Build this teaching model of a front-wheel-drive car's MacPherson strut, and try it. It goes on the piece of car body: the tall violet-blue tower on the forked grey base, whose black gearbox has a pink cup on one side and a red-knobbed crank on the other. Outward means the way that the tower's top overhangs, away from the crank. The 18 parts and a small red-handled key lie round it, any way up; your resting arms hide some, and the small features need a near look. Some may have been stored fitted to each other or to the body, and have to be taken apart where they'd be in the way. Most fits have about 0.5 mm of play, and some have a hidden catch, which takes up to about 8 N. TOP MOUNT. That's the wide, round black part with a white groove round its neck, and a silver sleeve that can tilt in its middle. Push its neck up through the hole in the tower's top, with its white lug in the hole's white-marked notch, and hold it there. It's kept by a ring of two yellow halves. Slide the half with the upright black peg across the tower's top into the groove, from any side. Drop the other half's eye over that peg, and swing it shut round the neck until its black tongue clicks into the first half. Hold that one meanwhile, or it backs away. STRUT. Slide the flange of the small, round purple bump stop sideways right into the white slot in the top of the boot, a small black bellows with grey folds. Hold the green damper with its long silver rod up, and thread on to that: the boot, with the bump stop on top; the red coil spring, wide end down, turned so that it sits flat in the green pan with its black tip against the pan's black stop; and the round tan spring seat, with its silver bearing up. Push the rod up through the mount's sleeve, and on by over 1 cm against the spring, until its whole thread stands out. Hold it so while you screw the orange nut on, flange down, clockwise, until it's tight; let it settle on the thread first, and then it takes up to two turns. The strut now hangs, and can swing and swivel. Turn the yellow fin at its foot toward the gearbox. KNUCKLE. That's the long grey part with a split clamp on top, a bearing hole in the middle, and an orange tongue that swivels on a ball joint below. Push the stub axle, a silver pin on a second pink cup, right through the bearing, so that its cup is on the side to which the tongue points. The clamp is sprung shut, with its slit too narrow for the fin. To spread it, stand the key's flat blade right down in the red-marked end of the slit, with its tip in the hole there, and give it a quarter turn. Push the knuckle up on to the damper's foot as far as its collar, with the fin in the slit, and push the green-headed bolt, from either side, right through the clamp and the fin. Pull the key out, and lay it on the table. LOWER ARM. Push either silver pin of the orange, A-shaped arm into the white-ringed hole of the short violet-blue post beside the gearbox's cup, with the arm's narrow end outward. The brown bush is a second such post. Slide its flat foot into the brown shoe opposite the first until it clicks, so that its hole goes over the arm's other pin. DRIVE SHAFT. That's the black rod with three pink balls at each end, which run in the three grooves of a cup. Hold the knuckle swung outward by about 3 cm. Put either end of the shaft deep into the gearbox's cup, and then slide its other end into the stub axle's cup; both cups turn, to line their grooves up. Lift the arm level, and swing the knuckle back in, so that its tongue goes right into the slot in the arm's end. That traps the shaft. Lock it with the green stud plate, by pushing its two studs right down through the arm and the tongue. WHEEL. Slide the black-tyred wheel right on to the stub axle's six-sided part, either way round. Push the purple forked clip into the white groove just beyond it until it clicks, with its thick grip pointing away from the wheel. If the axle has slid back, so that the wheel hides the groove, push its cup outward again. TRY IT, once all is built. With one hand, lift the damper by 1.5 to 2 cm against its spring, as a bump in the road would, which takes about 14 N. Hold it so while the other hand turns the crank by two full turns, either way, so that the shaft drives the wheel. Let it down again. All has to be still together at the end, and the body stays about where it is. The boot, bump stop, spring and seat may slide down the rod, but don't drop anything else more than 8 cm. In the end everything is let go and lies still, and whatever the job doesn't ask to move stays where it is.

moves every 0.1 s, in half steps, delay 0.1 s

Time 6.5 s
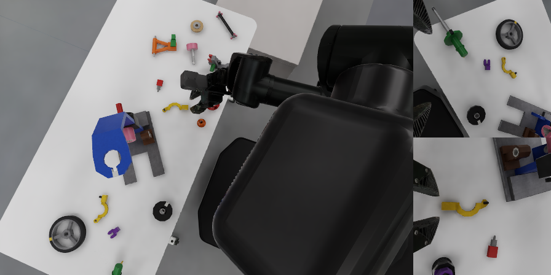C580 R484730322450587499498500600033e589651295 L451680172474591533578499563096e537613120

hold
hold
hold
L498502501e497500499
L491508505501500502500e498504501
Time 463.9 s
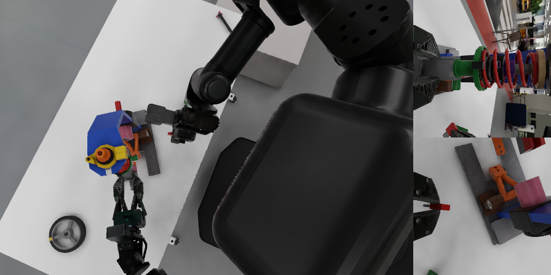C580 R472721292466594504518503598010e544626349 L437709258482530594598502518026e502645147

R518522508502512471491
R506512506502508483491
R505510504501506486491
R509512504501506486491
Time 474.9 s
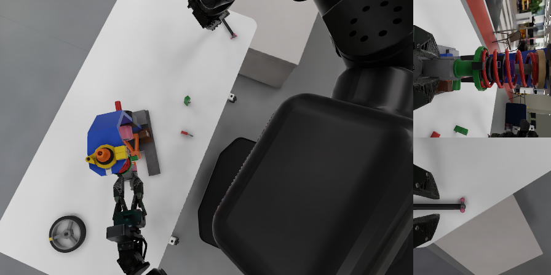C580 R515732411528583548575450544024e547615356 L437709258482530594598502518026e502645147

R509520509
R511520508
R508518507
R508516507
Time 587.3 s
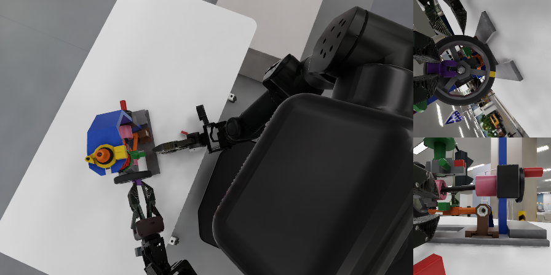C580 R452726277402499478499600500025e558654311 L445709251469523592415450484015e522650154

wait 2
L497498499
L497500499497502499490
L497502499
L495502498
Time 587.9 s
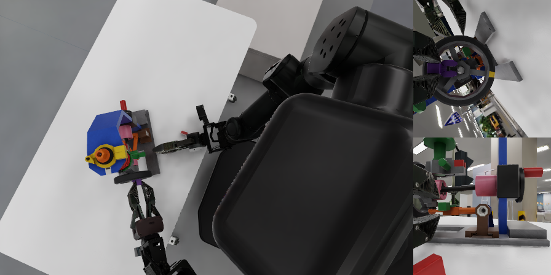C580 R452726277402499478499600500025e558654311 L445709251469524592415450485015e522650154

L495504498
L495506498
L497506499
L499504498
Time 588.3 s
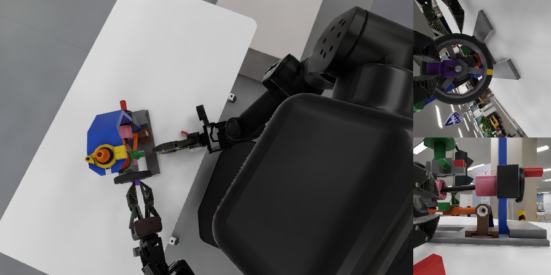C580 R452726277402499478499600500025e558654311 L444710251469524592415450485015e521650154

hold
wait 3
L500504500
L498504501
L497506499
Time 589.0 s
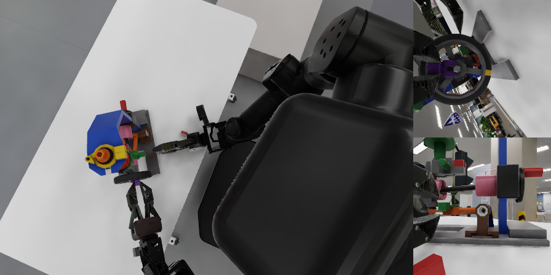C580 R452726277402499478499600500025e558654311 L443711251469524592415450485015e520650154

L497506499
L497508499
L497508499
L497508499
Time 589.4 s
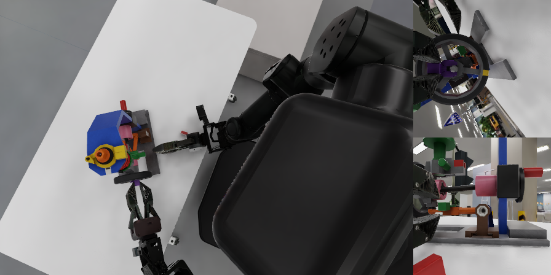C580 R452726277402499478499600500025e558654311 L443712250469524592415450485015e519651155

L497508499
L497510499
L497510499
L498508501
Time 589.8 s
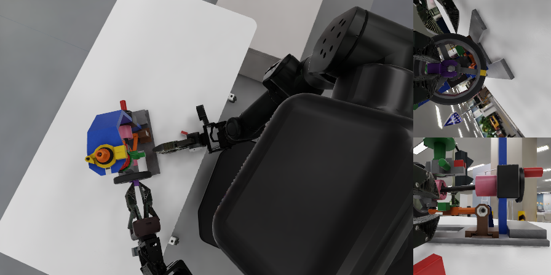C580 R452726277402499478499600500025e558654311 L442713250469524592415450485015e518651155

L498506501
L500504500
L500504500
L503504501
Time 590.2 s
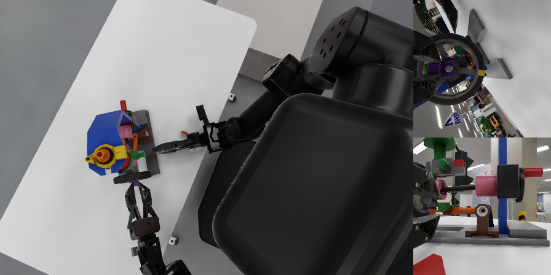C580 R452726277402499478499600500025e558654311 L442713250469524592415450485015e517651156

L503504501
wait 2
L500502500
L501500502
L501500502501500502514
L501500502501500502509
L500500500500500500507
L498496501
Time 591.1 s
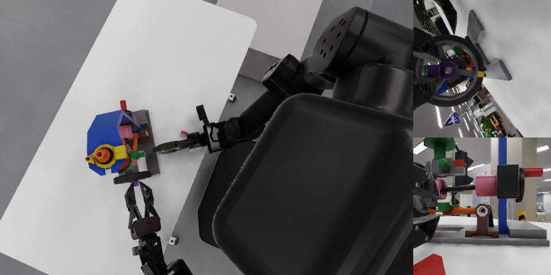C580 R452726277402499478499600500025e558654311 L442714251469524592415449485023e517651156

L498496501
hold
hold
hold
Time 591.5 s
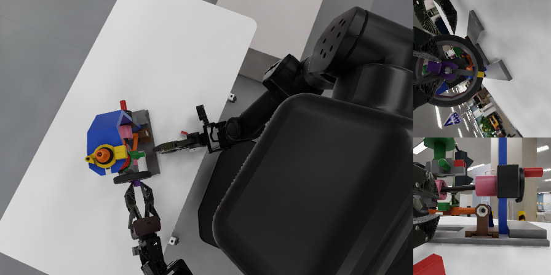C580 R452726277402499478499600500025e558653313 L442714251469524592415450485023e517651156

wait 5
R494484515502498495500
R489466529501496490500
R481440556503492485500
R475426566503490480500
R469414579503488480505
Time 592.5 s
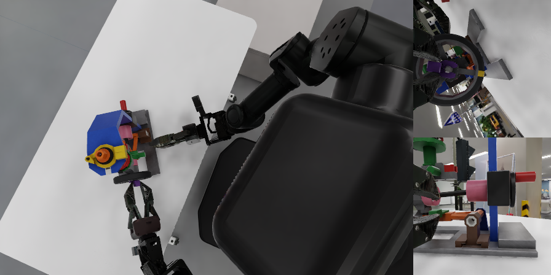C580 R449720284404511474511599501025e563647325 L442714251469524592415449485023e517651156

R468416578502488478505
R468436578505488481506
R468454570504488482500
R471468564504490482500e491460537
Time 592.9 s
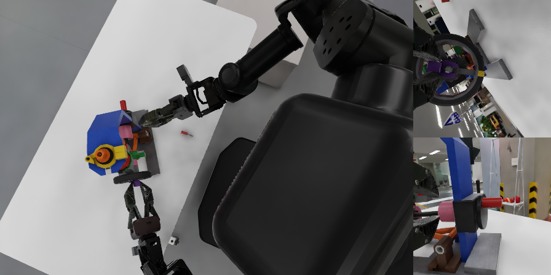C580 R444708298410527466528596504030e565634344 L442714251469524592415449485023e517651156

R469476563505492484500e485470527
R473488558503494485500
R476494552503494489500
R478494542502496492500
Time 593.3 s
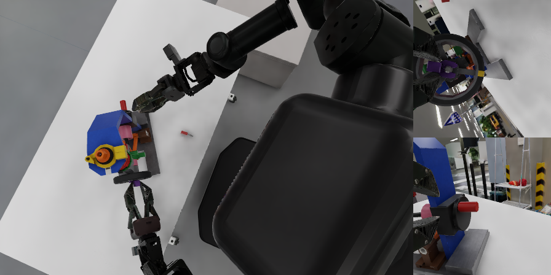C580 R440705309417539460540592508031e562628349 L442714251469524592415449485023e517651156

R483496532502496492500
R489496525502496495500
R489498522502498495500
R490500519
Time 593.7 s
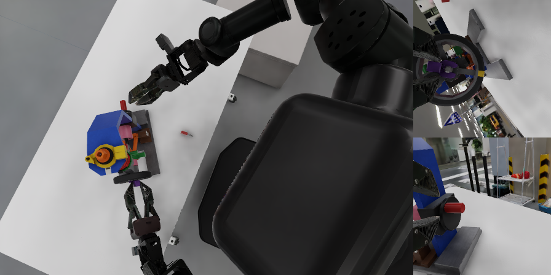C580 R438705315421544458544589510031e558626351 L442714251469524592415449485023e517651156

R490498515500498496500
R491500512500498496500
R491498512500498496500
R494500510500498496500
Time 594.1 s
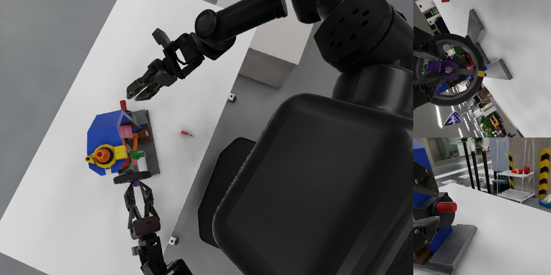C580 R437705318423547458547587511031e556625351 L442714251469524592415449485023e517651156

R494498506
hold
hold
hold
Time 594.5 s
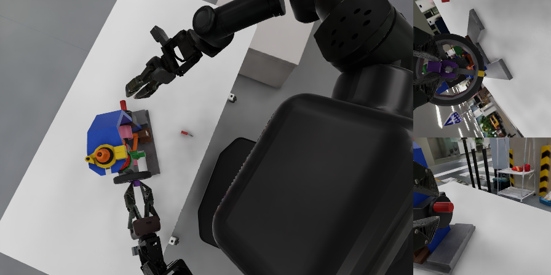C580 R436705319423548458548587511031e555625352 L442714251469524592415449485023e517651156

hold
L505496488
L508492477
L512496468
L513496470
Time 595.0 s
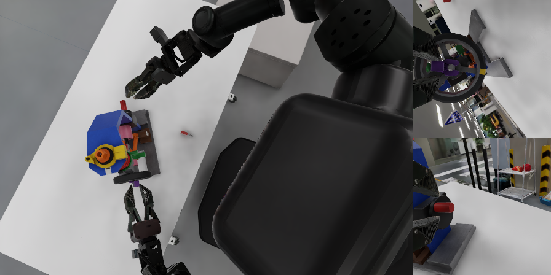C580 R436705319423548457548587511031e555625352 L442712248469523592415449484023e518651154

L511498475
L510498481
L509498483
L508500489e513502502
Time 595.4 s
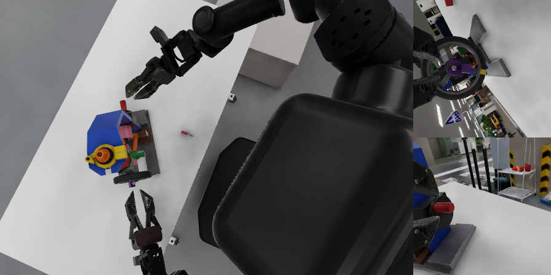C580 R436705319424548457548587511031e555625352 L444711243469523592415449484023e520649151

L506500490500500500510e512502505
L505498488500500500510
L507500484499500498508
L506500490
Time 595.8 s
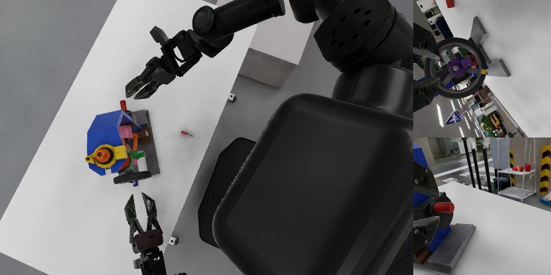C580 R436705319424548457548587511031e555625351 L444710241469523592415449484031e522649151

L504502495500500500511
L503502498500500500510
L502504499497500499508
hold
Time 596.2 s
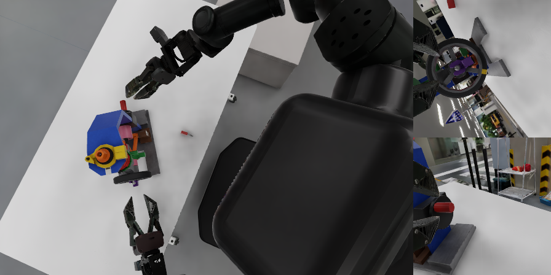C580 R436705319424548457548587511031e555625351 L445710240469523592415449484040e522649150

L504502500
L502504499
hold
hold
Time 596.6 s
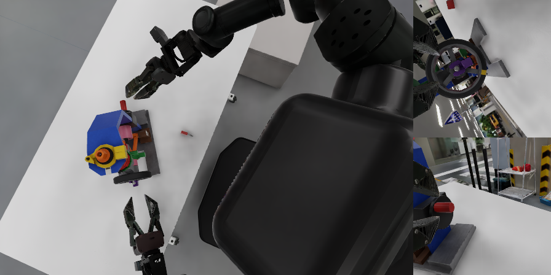C580 R436705319424548457548587511031e555625351 L445711240469524592415449484042e522648150

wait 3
L501498502499502503500e494500501
L499500507495508507500e485502502
L494498515490516515500e474502503
L490500519484524520500e461502504
L482504517478530526500e452502504
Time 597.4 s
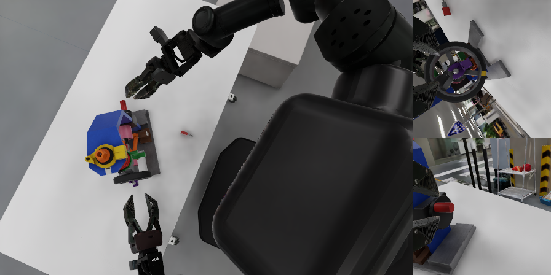C580 R436705319424548457548587511031e555625351 L445711242475528593418443495042e519649150

L473508513472534532500e443500504
L460512502465534536500e437496503
L446516489460534538500e433492503
L429516475455534543500e427488504
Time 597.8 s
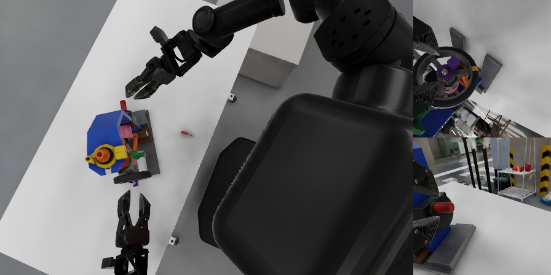C580 R436705319424548457548587511031e555625351 L441716243490547588436429530042e508648151

L408514457452534545500e422482504
L387508437447530545500e421478505
L366500419443524545500e425474505
L351482404443518545500e429470503
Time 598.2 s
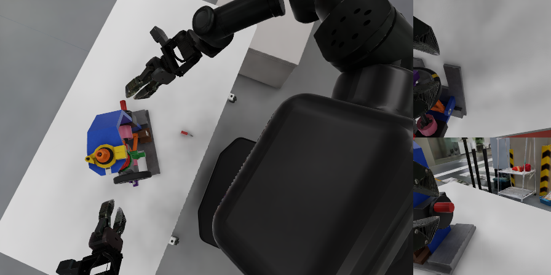C580 R436705319424548457548587511031e555625351 L422722231489575566470435569042e493644152

L341460394443514545500e432466501
L340444385444508543500e436464501
L346426384446504539500e443462500
L358414384451500536500e450462500
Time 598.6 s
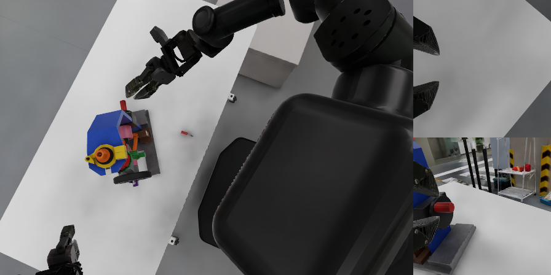C580 R436705319424548457548587511031e555625351 L391715206468590530493466594042e480638152

L372406393457498533500e456466499
L394408403463496528500e463470500
L418418422471494523500e472474499
L441436443479494516500e481480499
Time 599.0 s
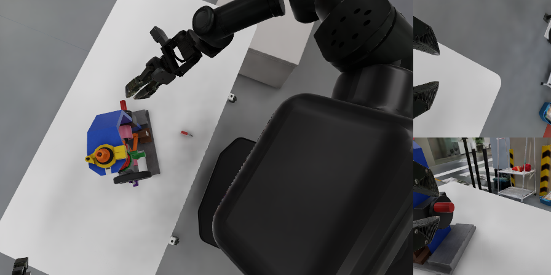C580 R436705319424548457548587511031e555625351 L366698184448585501495495600042e472631152

L466460468487498510500e488488500
L487484489495500503500e496496500
hold
hold
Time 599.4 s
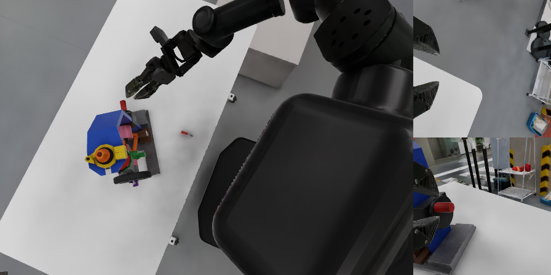C580 R436705319424548457548587511031e555625351 L360691178443582494493503600042e470629152

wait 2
L502504499e502502499
L502506495496500500500e502502499
L503510489493502499500e503502501
L502516483488502500500e503502501
L503520477487502501500e503502501
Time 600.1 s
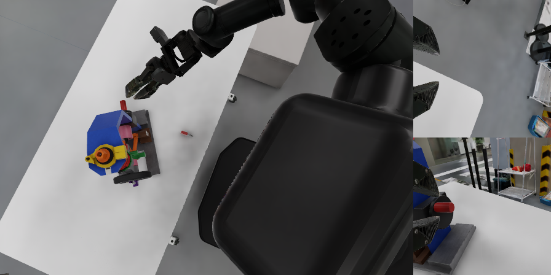C580 R436705319424548457548587511031e555625351 L360692175443582490493507600042e470629152

L503522473482502501500e503502501
L504522466479504500500e501502502
L504524459475504500500e501502502
L504524454472506499500e501502502
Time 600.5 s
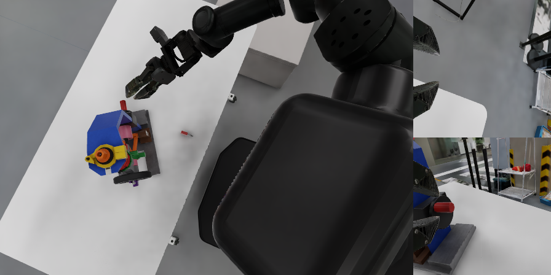C580 R436705319424548457548587511031e555625351 L360696169442579480495521598042e470630152

L504524450470506499500e501502502
L504520445468506500500e501502502
L501514444463508500500e503502501
L502510442461510499500e503502501
